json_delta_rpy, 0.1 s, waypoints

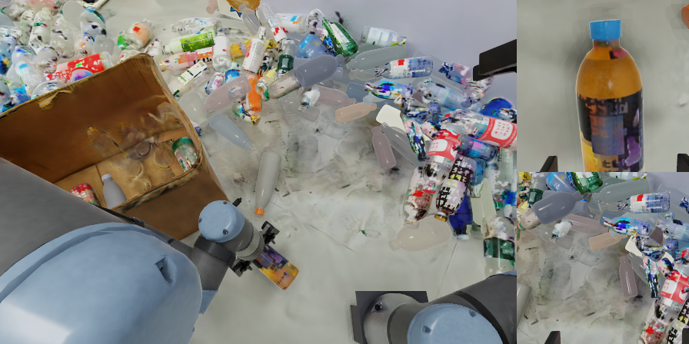R 372 -356 595, 43 0 -90, 2 -100 0, 88. L 174 -4 119, -7 -25 -96, 73 -68 12, 88. Camera 74 6 937, 38 0 -92, 0 -100 0

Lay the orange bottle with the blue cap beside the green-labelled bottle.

{"left": {"position": {"x": -1.5, "y": -1.8, "z": -8.5}, "rotation": {"roll": -0.1, "pitch": 0.0, "yaw": 0.0}}}
